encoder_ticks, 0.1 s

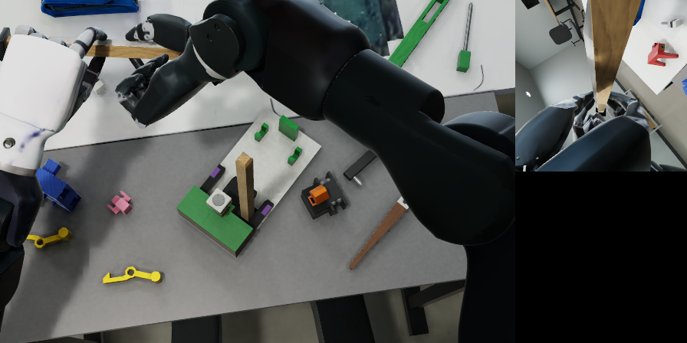R joints -118 -14 115 40 -108 2 -60, 549 127 290, 66 68 -33, -55 12 -83, 18, tips 19 95 172, 21 133 188, 2 93 123, -16 98 125, -34 101 121. L joints -40 35 -9 -9 47 -4 -15, 551 160 295, 66 -53 -53, 43 -32 85, 19, tips 11 94 168, 14 134 179, 20 94 118, 37 92 111, 53 94 119. Camera 182 26 1018, 27 -3 -96, -11 -99 0
710,1890,3356,2507,814,2071,1360,18,19,95,172,21,133,188,2,93,123,-16,98,125,-34,101,121,1596,2441,1947,1949,2582,2002,1873,19,11,94,168,14,134,179,20,94,118,37,92,111,53,94,119

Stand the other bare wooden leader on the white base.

710,1890,3356,2507,814,2071,1360,0,19,95,172,21,133,188,2,93,123,-16,98,125,-34,101,121,1596,2441,1947,1949,2582,2002,1873,38,12,91,169,14,141,181,20,94,118,37,92,111,53,94,119
